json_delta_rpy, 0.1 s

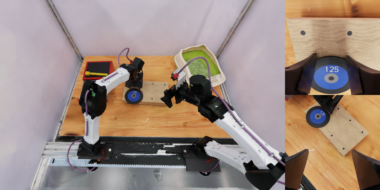R 246 -106 260, 63 64 -45, 71 -70 -1, 87. L 404 86 77, 41 -3 -91, -7 -100 0, 60. Camera -115 11 854, 50 2 -86, 2 -100 -2

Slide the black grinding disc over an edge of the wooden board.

{"right": {"grip": 1.00}, "left": {"rotation": {"roll": 0.0, "pitch": -0.3, "yaw": 0.0}}}
